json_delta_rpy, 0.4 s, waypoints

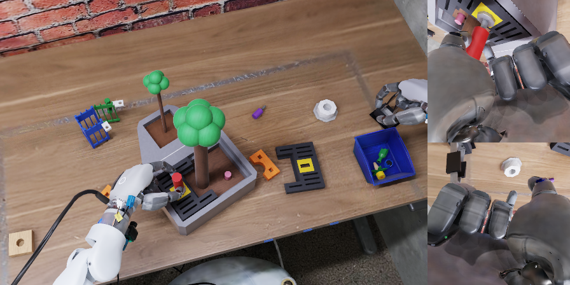R 461 -456 170, 17 39 -90, -92 40 0, 24, tips -56 -148 229, -53 -180 230, -26 -148 133, -5 -150 127, 11 -158 120. L 446 48 118, -3 -63 -78, 99 9 -11, 21, tips -71 153 215, -70 183 216, -34 149 119, -15 153 120, 4 157 115. Camera 37 86 1112, 44 -13 -89, -29 -96 0

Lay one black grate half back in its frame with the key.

{"right": {"grip": 0.28, "thumb": {"thumb_x": 0.4, "thumb_y": -0.8, "thumb_z": -0.3}, "index": {"index_x": 0.2, "index_y": 0.6, "index_z": -0.2}}, "left": {"position": {"x": -5.1, "y": -1.0, "z": 0.2}, "rotation": {"roll": -0.2, "pitch": 0.2, "yaw": 21.3}, "grip": 0.00, "index": {"index_x": 0.1, "index_y": -0.3, "index_z": -0.1}, "middle": {"middle_x": 0.0, "middle_y": 0.1, "middle_z": -0.1}}}
